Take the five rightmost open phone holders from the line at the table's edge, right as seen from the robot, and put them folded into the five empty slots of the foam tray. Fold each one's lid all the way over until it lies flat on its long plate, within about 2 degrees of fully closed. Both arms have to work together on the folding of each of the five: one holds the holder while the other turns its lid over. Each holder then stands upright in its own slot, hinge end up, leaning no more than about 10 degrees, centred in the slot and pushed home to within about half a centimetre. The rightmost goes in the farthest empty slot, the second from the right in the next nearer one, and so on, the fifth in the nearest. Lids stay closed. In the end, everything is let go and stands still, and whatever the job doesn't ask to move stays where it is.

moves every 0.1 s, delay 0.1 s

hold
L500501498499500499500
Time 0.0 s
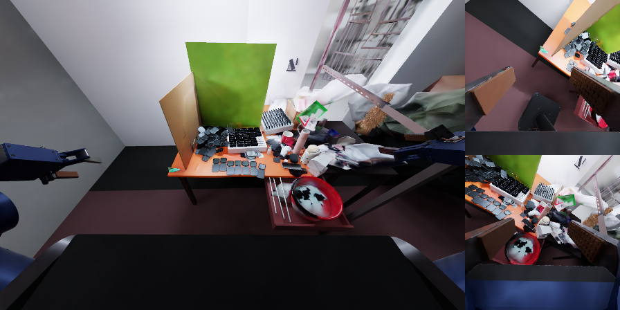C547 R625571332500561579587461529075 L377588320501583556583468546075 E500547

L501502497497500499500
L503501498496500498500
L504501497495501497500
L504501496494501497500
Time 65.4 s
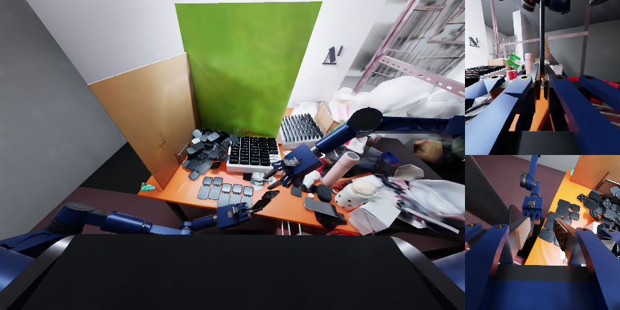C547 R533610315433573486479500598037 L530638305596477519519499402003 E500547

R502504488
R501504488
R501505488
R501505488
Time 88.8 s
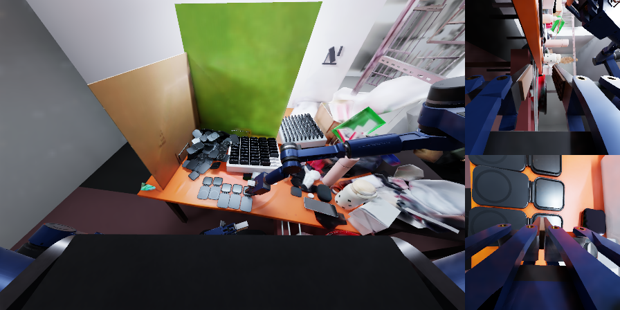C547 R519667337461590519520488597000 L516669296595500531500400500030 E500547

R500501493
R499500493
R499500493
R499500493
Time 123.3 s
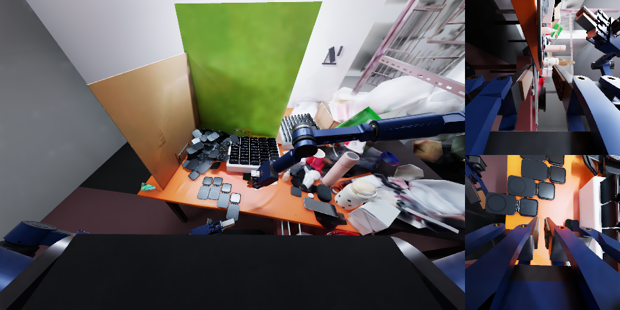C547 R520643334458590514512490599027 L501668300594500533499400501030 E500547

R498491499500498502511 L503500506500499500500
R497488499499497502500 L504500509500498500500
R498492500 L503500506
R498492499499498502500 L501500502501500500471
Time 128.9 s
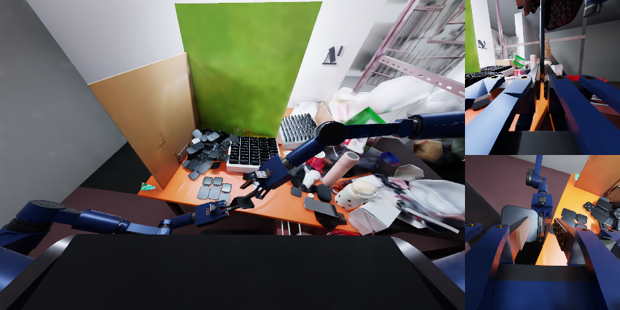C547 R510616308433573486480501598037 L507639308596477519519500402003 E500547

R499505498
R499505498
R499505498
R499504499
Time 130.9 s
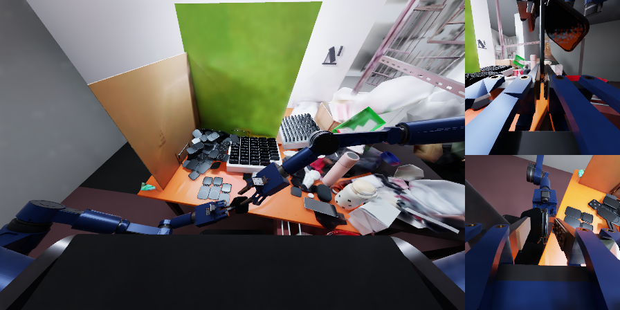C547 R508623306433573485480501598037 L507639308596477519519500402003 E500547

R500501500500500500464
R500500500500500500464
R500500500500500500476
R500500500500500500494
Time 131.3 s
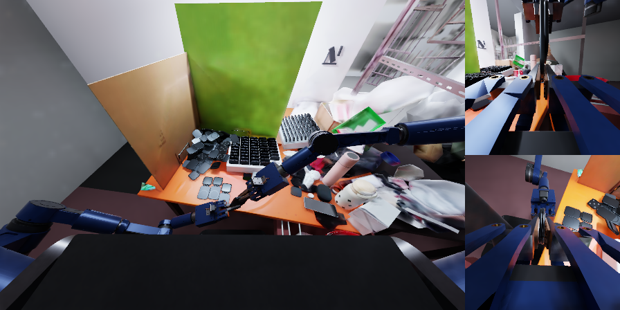C547 R508623307433573486481501598007 L507639308596477519519500402003 E500547

R500500500501500500494
R500500500501500500494
hold
hold
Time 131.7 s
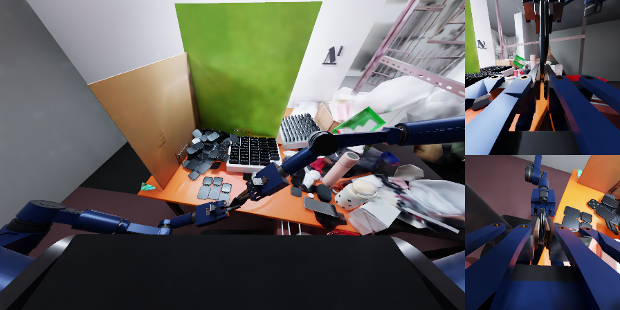C547 R508623307433573487481500598007 L507639308596478519519500402003 E500547

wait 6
L500500500500500500528
L500500500500500500528
L500500500500500500522
L500500500500500500505
hold
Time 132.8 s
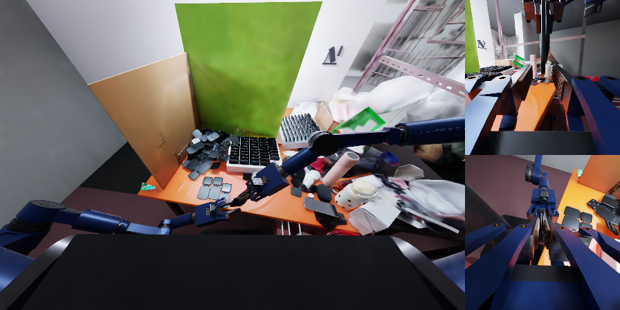C547 R508623307433573486481500598007 L507639308596478519519500402030 E500547

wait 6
R505483501
R511466502
R507477504
R501494503
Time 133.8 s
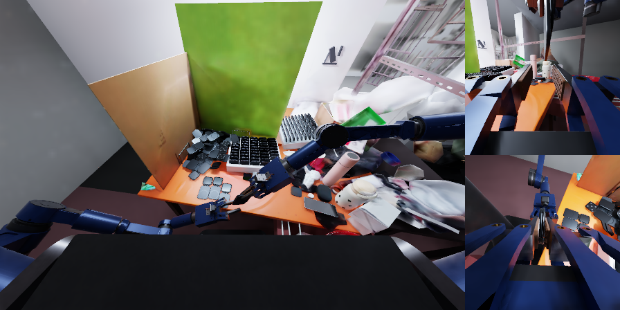C547 R511614307433573487480500598007 L507639308596477518519500402030 E500547

hold
hold
R504503510500501499494
R517509535501504496494
R535516564503507493494
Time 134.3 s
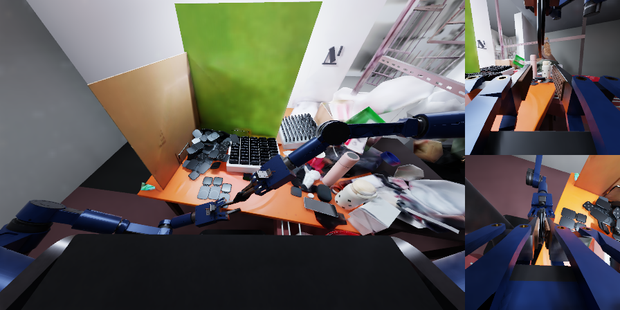C547 R514616313435575488482500598007 L507639308596477519519500402030 E500547

R553520583503509490494
R570520591502511488494
R582517586501512488494
R587512576499512489494
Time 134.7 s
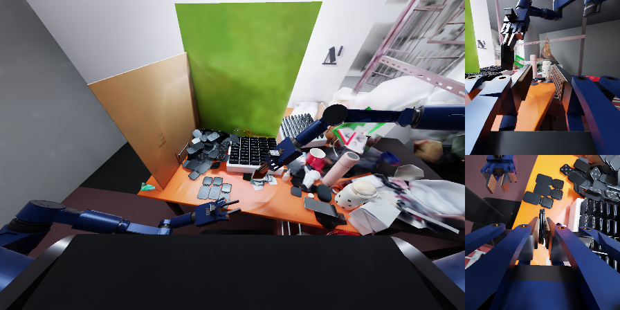C547 R542625350448586500497498600007 L507639308596477519519500402030 E500547

R583508560498510491494
R567504542499508494494
R541502522499505496494
R516501508
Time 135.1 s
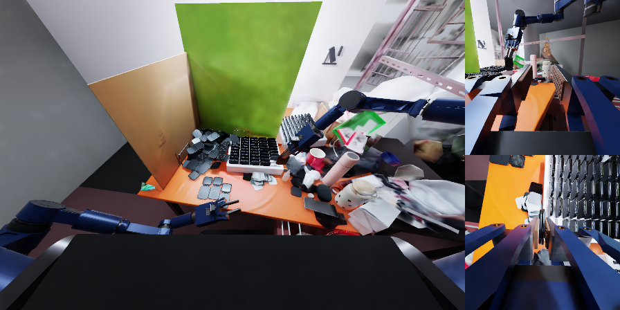C547 R571627369458591503508500600007 L507639308596477519519500402030 E500547

R503500502
hold
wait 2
R496505508
R488518524498500501494
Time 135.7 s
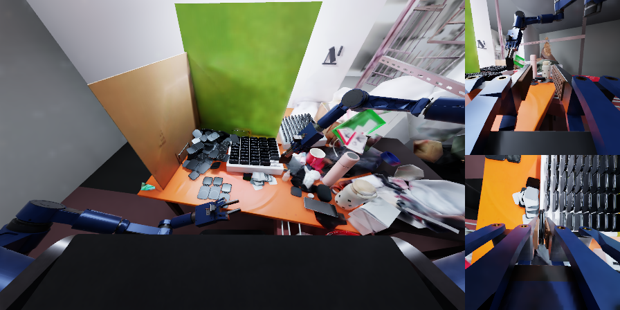C547 R571628371458591503509500600007 L507639308596477518519500402030 E500547

R481529533497500501494
R482526524
R490512508
R497502501
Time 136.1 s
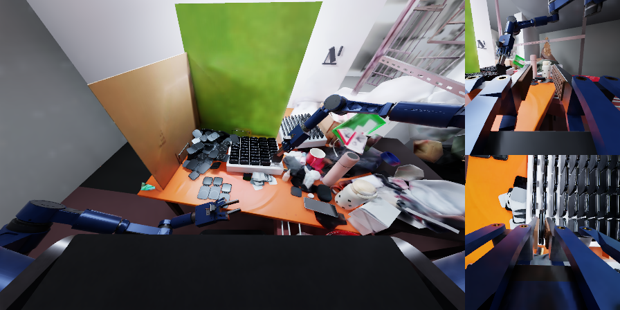C547 R564637381457590500508503600007 L507639308596477519519500402030 E500547

hold
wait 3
R500502500
R500503500
R500503500
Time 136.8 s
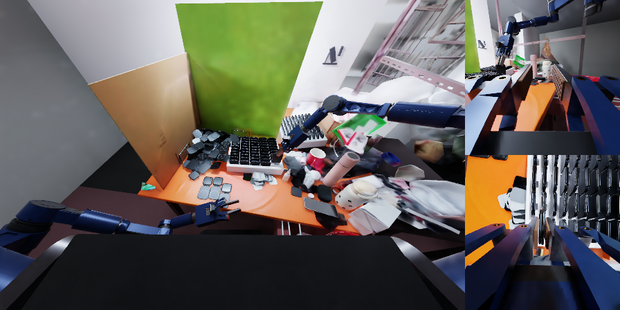C547 R565637381457590501508503600007 L507639308596477519519500402030 E500547

R500503500
R500503500
R500502500
R500502500
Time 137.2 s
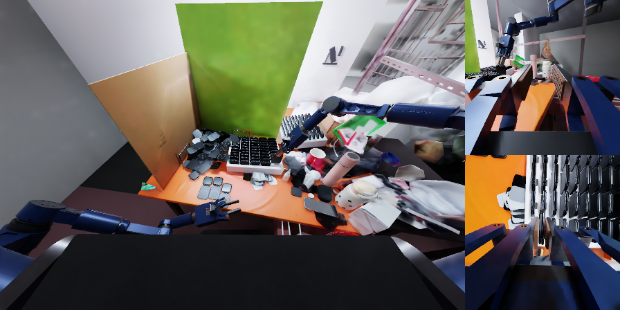C547 R565638381457590501509503600007 L507639308596477519519500402030 E500547

R500503500
R500503500
R501504500
R500504500
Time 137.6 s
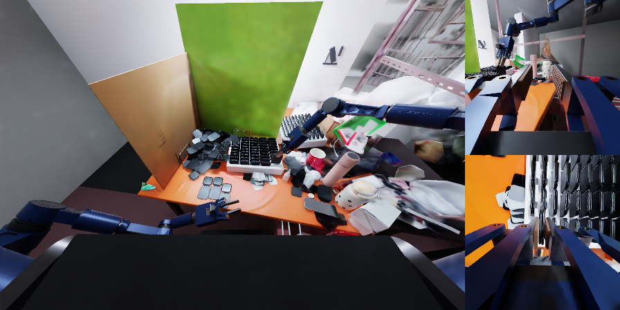C547 R565640381457590501508503600007 L507639308596477519519500402030 E500547

R500505500
R500505501
R500505501
R500505501
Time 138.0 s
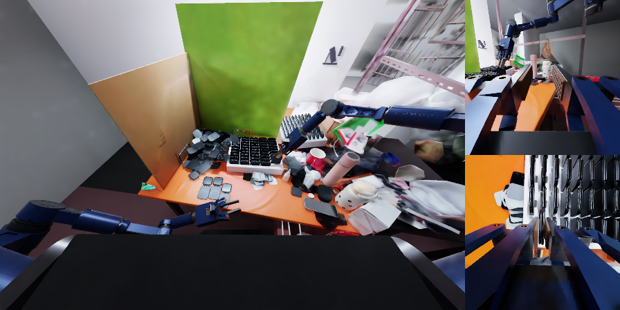C547 R565642381457590501509503600007 L507639308596477519519500402030 E500547

R500505501
R500504501
R500504501
R500504500
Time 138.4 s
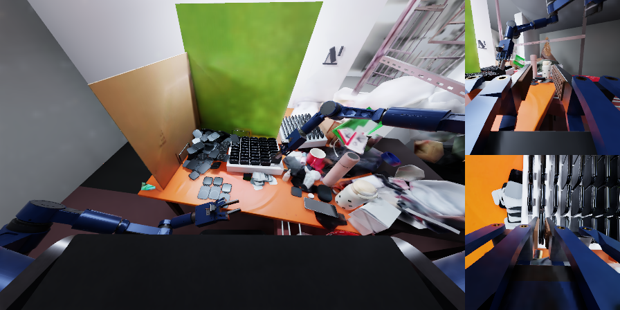C547 R565644382457590501509503600007 L507639308596477519519500402030 E500547

R500504500
R500503500
R500503500
R501504500
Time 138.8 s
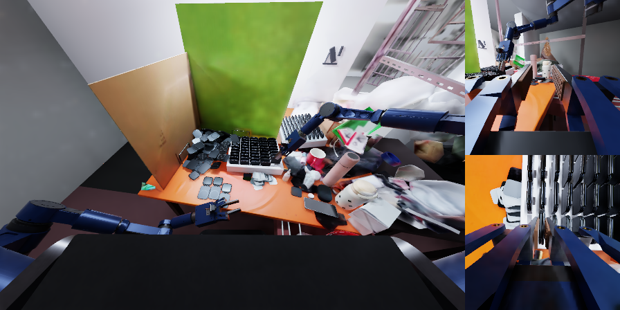C547 R565645382457590501509503600007 L507639308596477519519500402030 E500547

R500504500
R500504500
R500505500
R500505500
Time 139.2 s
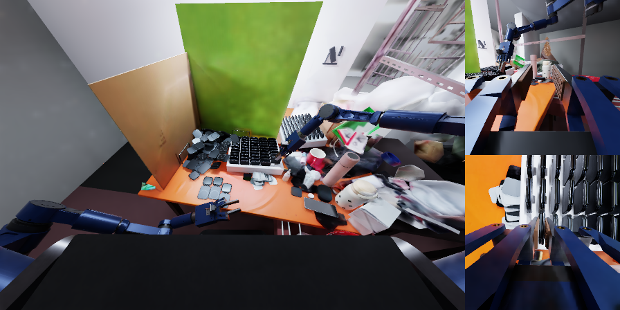C547 R565647382457590501509503600007 L507639308596477519519500402030 E500547

R500505500
R500505500
R500505499
R500504499
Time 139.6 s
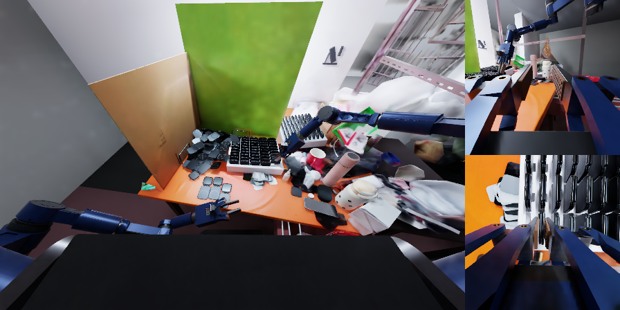C547 R565649382457590501509503600007 L507639308596477519519500402030 E500547

R500504500
R500504500
R500504499
R500503500
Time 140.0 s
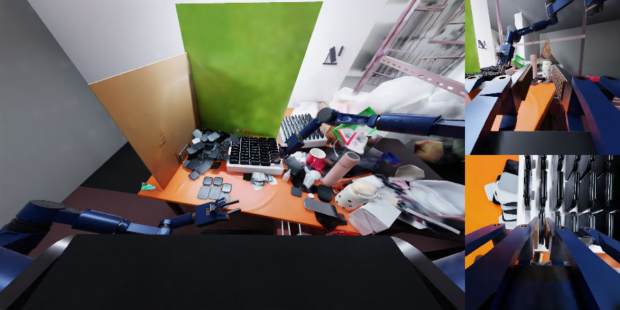C547 R565651381457590501509503600007 L507639308596477519519500402030 E500547

R500503500
R500503500
R500503500
R500503500
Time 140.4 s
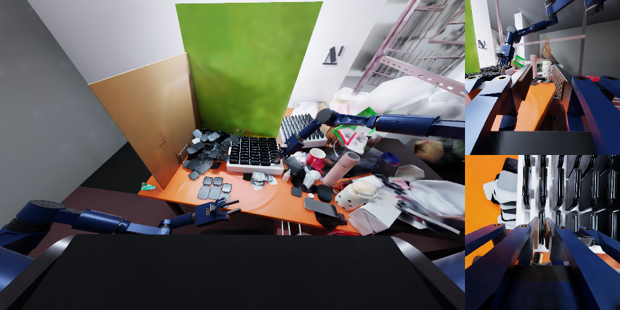C547 R565651381457590501509503600007 L507639308596477518519500402030 E500547

R500500500
R500500500
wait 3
R500501500500500500514
R501501500500500500510
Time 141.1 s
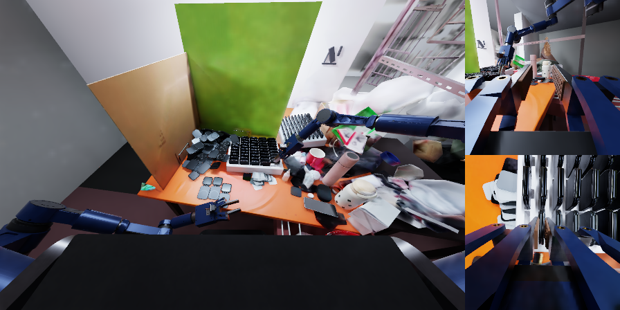C547 R565652382457590501509503600009 L507639308596477519519500402030 E500547

R501501499500500500507
hold
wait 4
R500493500
R500486500
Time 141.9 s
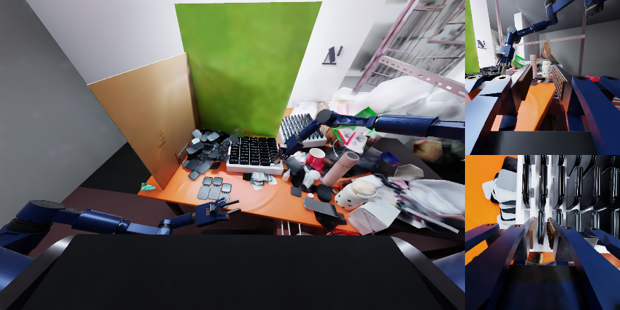C547 R565652381457590500508503600016 L507639308596477519519500402030 E500547

R500476501
R500468501
R499463485500500500484
R497461467500500500484
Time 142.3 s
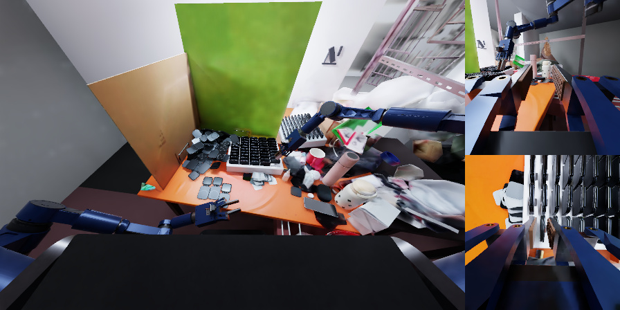C547 R564639378457590500508504600006 L507639308596477519519500402030 E500547

R499476480501500500494
R501493497
hold
hold
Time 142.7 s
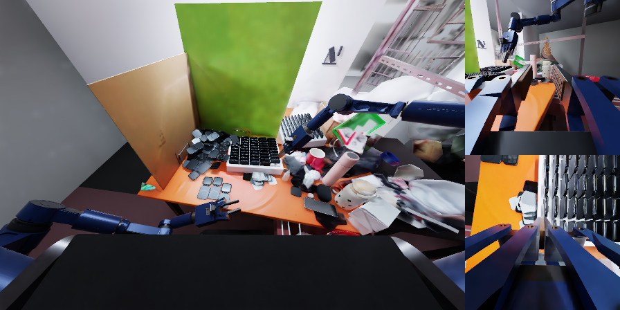C547 R564633373457590501508503600000 L507639308596477519519500402030 E500547

L499501500499500500500
L498503500495500500500
L496506500491501499500
L494510499487501499500
L493513498483501499500
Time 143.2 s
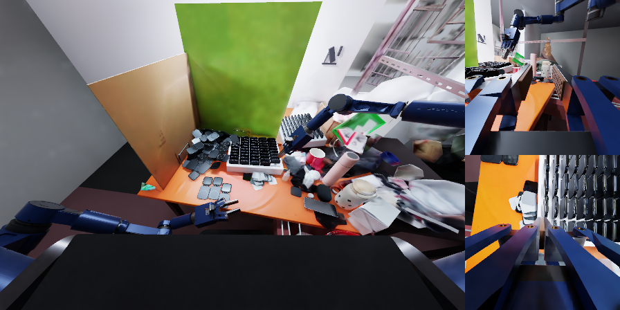C547 R564633373457590501508503600000 L505641308596479520518487402030 E500547

L491514498480502498500
L490516498477502498500
L489518497475502498500
L487519496474501498500
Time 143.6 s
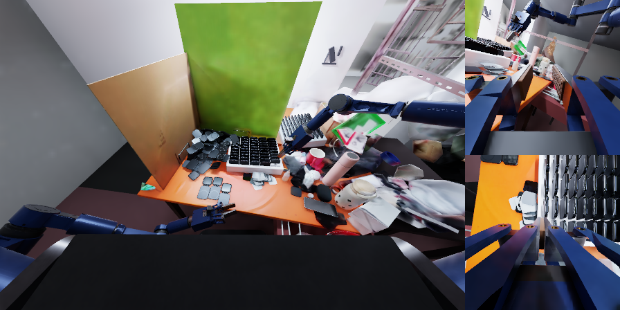C547 R564633373457590501508503600000 L502647306596483524513453413030 E500547

L486520495473501497500
L486520495472501497500
L486520494472500497500
L486519494473499496500
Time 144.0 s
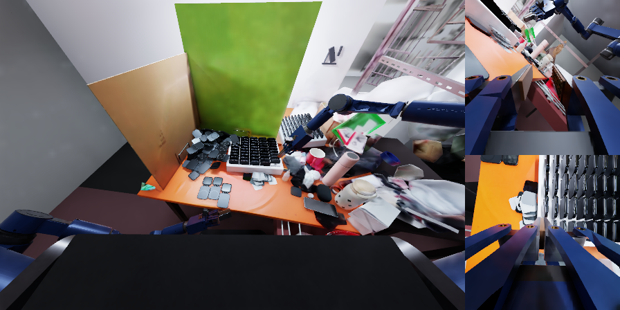C547 R564633373457590501508503600000 L496656304595490528509420441030 E500547

L487519493474499496500
L487518493475499496500
L487516494477499496500
L489514494480499497500
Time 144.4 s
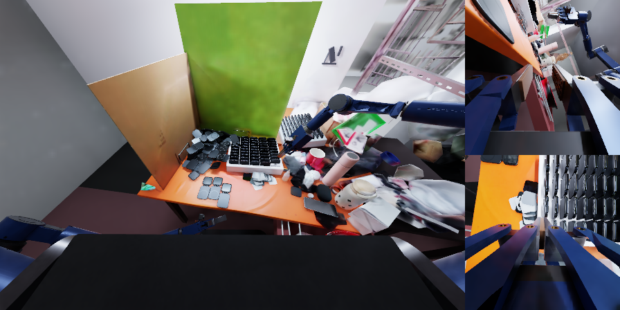C547 R564633373457590501508503600000 L490664301594495532503403476030 E500547

L491512494482499497500
L492510495486499497500
L494507497490499498500
L497504498494500499500
